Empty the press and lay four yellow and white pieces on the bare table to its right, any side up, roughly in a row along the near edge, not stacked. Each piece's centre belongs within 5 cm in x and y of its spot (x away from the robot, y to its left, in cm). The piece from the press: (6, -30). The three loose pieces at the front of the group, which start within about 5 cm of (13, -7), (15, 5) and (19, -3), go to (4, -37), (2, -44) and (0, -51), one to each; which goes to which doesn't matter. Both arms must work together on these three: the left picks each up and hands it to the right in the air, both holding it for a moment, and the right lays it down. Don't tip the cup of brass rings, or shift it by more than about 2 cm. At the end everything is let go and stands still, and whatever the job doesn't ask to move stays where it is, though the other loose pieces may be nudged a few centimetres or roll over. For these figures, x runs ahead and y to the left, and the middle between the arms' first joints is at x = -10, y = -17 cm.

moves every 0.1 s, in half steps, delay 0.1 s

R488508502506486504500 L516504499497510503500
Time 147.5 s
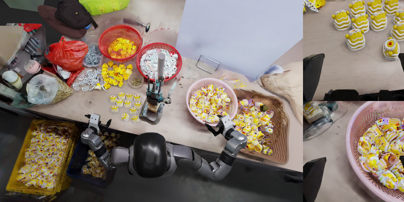C568 R582721313456559568585504552081e575708249 L431746324531558575593496465082e444735260

R473514502511474509500 L531508498492520509500
R463522504514464512500 L542510499491530511495
R459524503514460512500e501504510 L544506500490532516495e469480489
R452528507516460511500e502502512 L544508498490532516495e465476488
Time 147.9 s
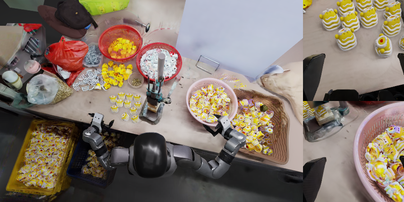C568 R578724314444552564577504564081e575710251 L437747323537562569589497454079e443734259

R444528510517460513500 L550508498489532512500
R435532515517464513500 L549508501492528509500
R430536517515468514500 L540508500492526509500
R439534514512476511500 L528504501494520508500e477482506
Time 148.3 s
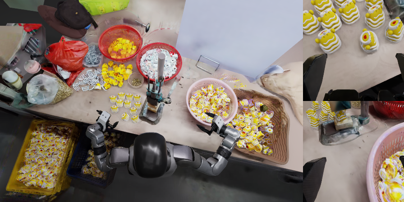C568 R568729317427540555561503579081e574713254 L445749323545569557579499439076e438731258

R440536517508484506500e496508508 L523504501495518510494e475480506
R438536523506490504500e499504503 L527504499494518508494
R429534528506492506500 L532504500494520506500
R426532531507496508495 L528504501494520508500
